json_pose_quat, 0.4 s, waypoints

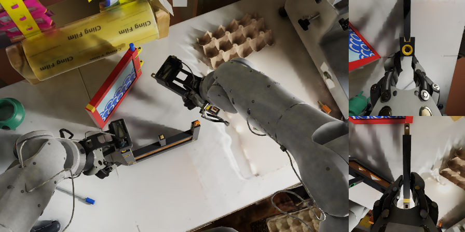R 523 -173 104, 38 25 -89, 57 -82 1, 19. L 435 68 103, -1 -50 -87, -100 2 0, 23. Camera 200 2 1063, 28 -12 -95, -39 -92 0
{"right": {"position": [0.523, -0.173, 0.104], "rotation": [0.062, -0.928, -0.293, -0.223], "gripper": 0.019}, "left": {"position": [0.435, 0.068, 0.103], "rotation": [0.185, 0.676, -0.690, 0.182], "gripper": 0.023}}

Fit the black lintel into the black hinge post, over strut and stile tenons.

{"right": {"position": [0.482, -0.142, 0.158], "rotation": [0.104, -0.833, -0.510, -0.186], "gripper": 0.005}, "left": {"rotation": [0.185, 0.676, -0.689, 0.182]}}
